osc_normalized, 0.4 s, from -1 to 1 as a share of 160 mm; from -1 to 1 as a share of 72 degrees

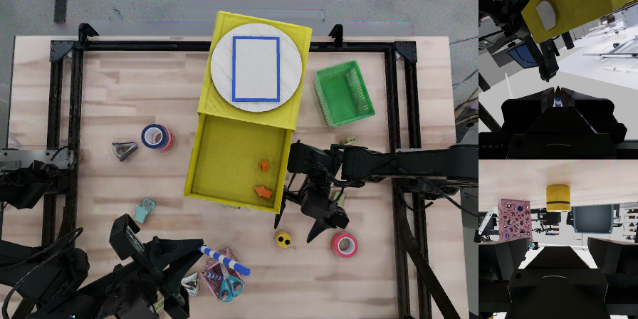R -117 -133 77, -88 38 -29, -40 -92 1, 78. L -103 62 278, 46 -89 0, 81 42 41, 9. Camera 1 3 699, 8 -2 -100, 0 -100 2

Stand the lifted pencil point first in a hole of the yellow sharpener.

[0.000, 0.000, 0.000, 0.000, 0.000, 0.000, -0.99, 0.073, -0.072, -0.006, 0.026, -0.047, 0.064, 1.00]
